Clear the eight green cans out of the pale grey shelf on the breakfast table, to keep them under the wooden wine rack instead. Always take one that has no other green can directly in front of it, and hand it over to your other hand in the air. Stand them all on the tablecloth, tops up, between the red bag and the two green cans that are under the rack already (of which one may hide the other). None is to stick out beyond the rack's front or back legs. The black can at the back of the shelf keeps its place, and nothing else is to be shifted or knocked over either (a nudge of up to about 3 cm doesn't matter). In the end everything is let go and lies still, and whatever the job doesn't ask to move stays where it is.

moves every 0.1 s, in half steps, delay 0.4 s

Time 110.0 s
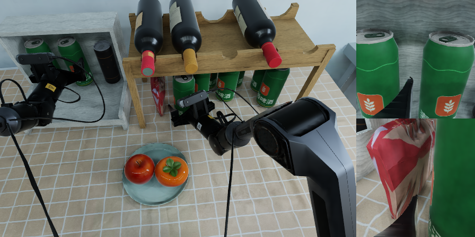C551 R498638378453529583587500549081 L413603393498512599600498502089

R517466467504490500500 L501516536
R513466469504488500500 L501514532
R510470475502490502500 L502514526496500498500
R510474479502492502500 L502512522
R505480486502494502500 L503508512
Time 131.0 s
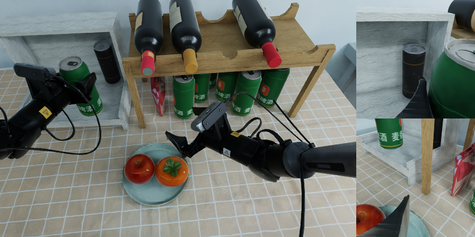C551 R498613340427528562565501576098 L438592364534511594594495467065

R461476488502486500500 L565446448516524500490
R461476488502484500500 L567444446514524499490
R455474488502482500500 L576444439514528499490
R465478491502486500500 L563448450514522499490
R469484491502488500500 L565450452514522499490
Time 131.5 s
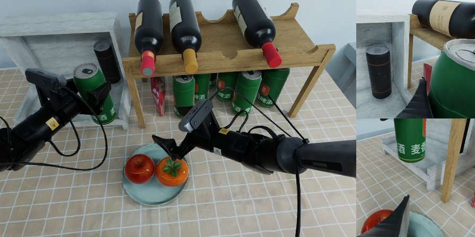C551 R489610336420528553555501583098 L450590355546511588589495454065

R472488493502490500500 L569452452512524499490
R470488495502490500500 L579450447512526497490
R476490498500492500500 L564454456512522497490
R482494500 L566454462512522497490
R486496501500496500500 L572452465512524497490
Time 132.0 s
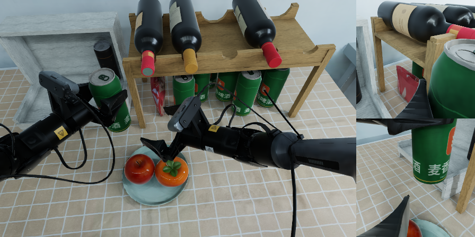C551 R483606333415527544546501589098 L463588346559510580581495441065

R486496501 L584448464512528497490
R490496503500496500500 L565452474512522497490
R491496505 L554460479512518497490
R493498505 L550466483510516497490
R495498508502500500460 L537466487510512497490
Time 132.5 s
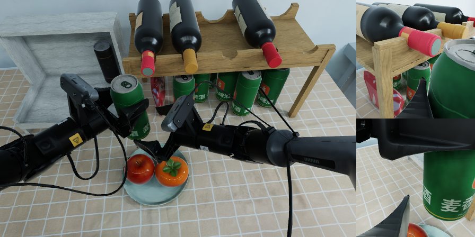C551 R479605331412527540542501591098 L478586339571510570571495429065

R497496508502502500460 L523464490510510497490
R497496508502502500465 L509464495512506497490
R490494499502498500483 L504462498512502497490
R488492497502496502485 L504460498513502495490
R488492497502496502485 L504460498513502495490
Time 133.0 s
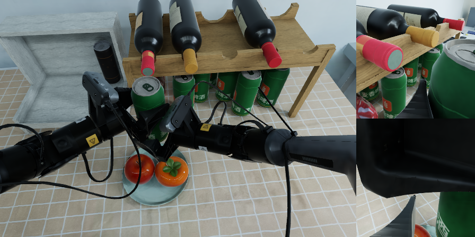C551 R479605331412527539541501591076 L488585335578510562562495422065

R488492497502496502485 L504460498512502497490
R514478505505504507490 L495486489510502501535
R539462514507512511490 L486510481505502507535
R554450521509516513490 L478532476501502510526
R567440534512524517490 L461542464497498514507
R576440543514530519490 L448536459499494514500
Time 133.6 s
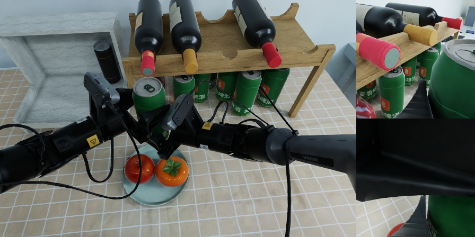C551 R479606332413528540542502591065 L489585335579510561562494421069

R582452544514532517490 L438522456501490510500
R559452534514524517490 L455518468501492508500
R555460533517526516490 L453518465501490508500
R557466536518530518490 L443518461501486508500
R563470540519532516490 L438518458499484508500
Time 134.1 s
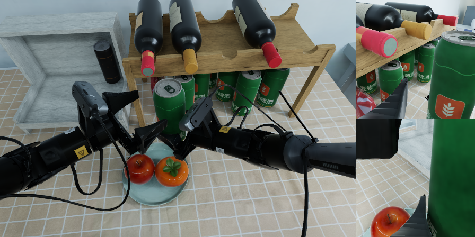C551 R492609334419531550554502584065 L483586329579510561562495421099

R560484548519536516490 L452518471499486508500
R553500553519538516490 L467520485497490510500
R545506552519536514490 L478522494497492510500
R542506564519538512490 L480524496497492510489
R537500574519538510490 L482524496497494510489
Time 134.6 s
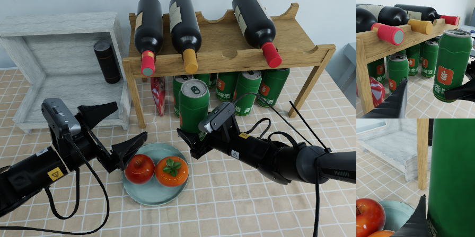C551 R504613339430530565569501573065 L474585321575509566566496425099

R533496579519536510490 L482524496497494508494
R532482591521536510490 L484522498495494508500
R529468599521538510490 L486522497497494508500
R528460603521538508490 L486522497497494508500
R526448607521536508490 L484524497497494510500
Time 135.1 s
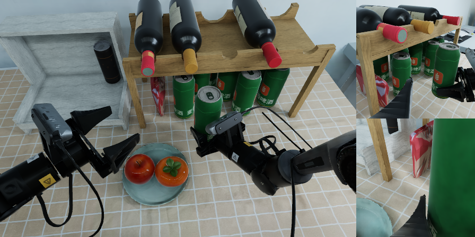C551 R514626348448531580584501554065 L472585319573509568568497427089

R524446607520536506490 L484522497497494510500
R524442607520534506490 L486522497497494510500
R520442584520528506490 L486524499497494510500
R516444584520528506490 L486524497497494510500
R515446592520530504490 L484524497497494508500
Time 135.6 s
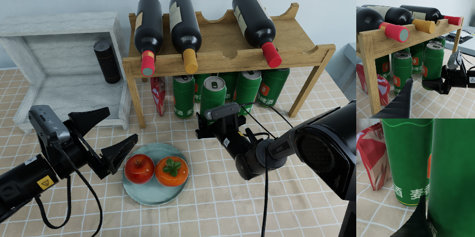C551 R519630364469529590594499533065 L471585319572508568569496428089

R511444579520524504490 L484524497497494510500
R511466549514516503490 L486524499497496510500
R510484523512508505490 L488522499497496508500
R507494513510504503490 L488522499497496508500
R507490511510504505490 L490522499497496510500
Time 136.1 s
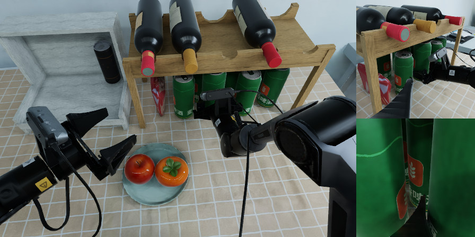C551 R522630380486528595599498515065 L470585318572509569570496428089

R507480513512504505490 L490522499497496510500
R505472513514504505490 L490520499497496510500
R505474513514502503490 L490520499497496508500
R505480511512502503490 L490520499497496508500
R505480511510502503490 L492520499497498508500
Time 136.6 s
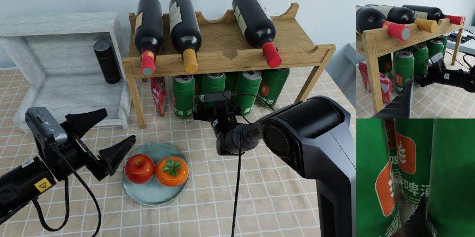C551 R523638382491533594599497511065 L470585318571509570570496429089

R504484504508502501517 L492520499497498508500
R504488500506500501517 L492520499497498508500
R506492499506500501513 L492520497497498508500
R506498497 L492520497497498508500
R506500497 L492520499497498508500
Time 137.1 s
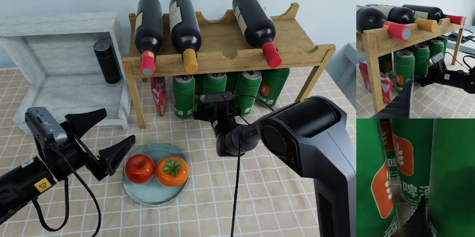C551 R523638382491531595600499510067 L470585318571509570570496429089

R506500499 L492520499497498508500
R504500500 L492520497497498508500
R504500500 L492520497497498508500
R504500500 L492520497497498508500
R504500500 L492520499497498508500
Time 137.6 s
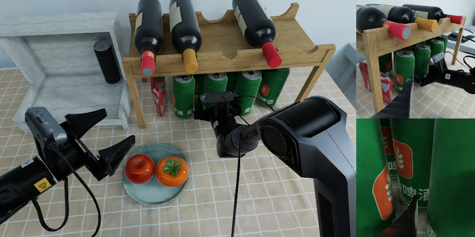C551 R524637382491528596599499510081 L470586318571509570570496429089

R504500500 L492520499497496508500
R504500500 L492518497499496508500
R504500498 L492520499499498508500
L492520499497496508500
L492520497497498508500
L492520497497498508500
L492520499497498508500
L494520497497498510500
R501496490 L494520497497498510500
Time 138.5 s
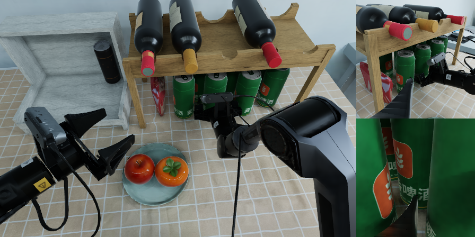C551 R524637381491528596599499510081 L470585319571509570570496429089

R502492480 L492520497497498508500
R504484456 L492520499499496508500
R506476436 L492520499499496508500
R507466424 L492520499499496508500
R509462425498504502500 L492520497497498508500
R509466443 L494522497497498510500
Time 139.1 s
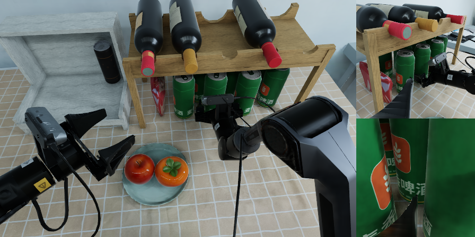C551 R525637379491529595599498510081 L470586318571509570570496429089

R511464447496504502500 L494522497497498508500
R511462443492504499500 L494522497497498508500
R511464445490502499500 L494522497497498510500
R509470451488502499500 L494520497497498508500
R507484465490502499500 L494522497497498508500
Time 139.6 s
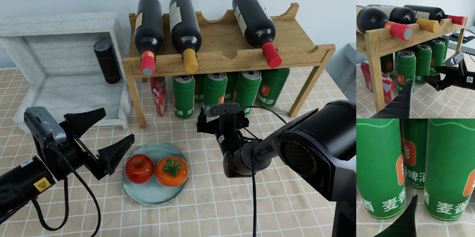C551 R525630365490529595599499511081 L469585319571509570571496429089

R504490474492502499500 L494522497497498510500
R505498484494502499500 L494522497497498510500
R503502490 L494520497497498508500
R503506494 L494520497497498508500
R502506496 L494522497497498510500
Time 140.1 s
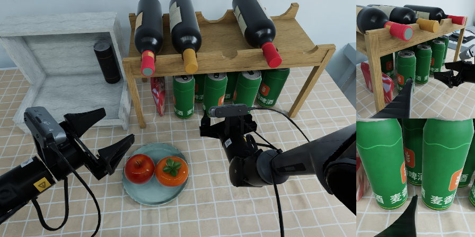C551 R526623356490532594599499510081 L469585319571509570571496429089

R502504498 L494522497497498510500
R500504498 L494520497497498508500
R500504498 L494522497497498508500
R502504498 L494522497497498508500
R500504498 L494520497497498510500
R502504498 L494520497497498508500
R500504498 L494522497497498508500
R500504498 L494520497497498508500
R500504498 L494520497497498510500
R502504498 L494522497497498510500
R502504498 L494522497497498508500
L494520497497498508500
L494520497497498508500
L494520497497498508500
L494520497497498508500
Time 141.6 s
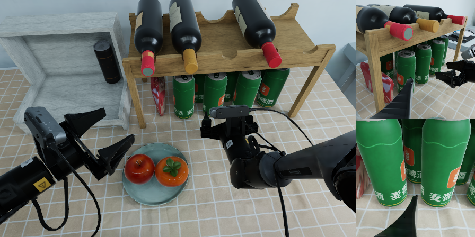C551 R527622355491533594599499510081 L469585319571509570571496429089

L494520497497498508500
L494520497497498508500
L494520497497498508500
L494516497497498508500
L496508498
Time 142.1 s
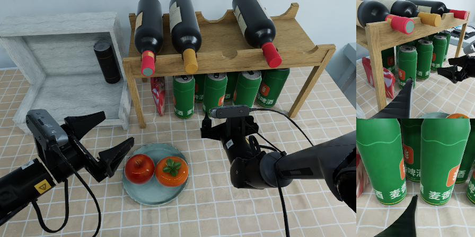C551 R527623354491534594600499510081 L469588318570512571571496430089

done
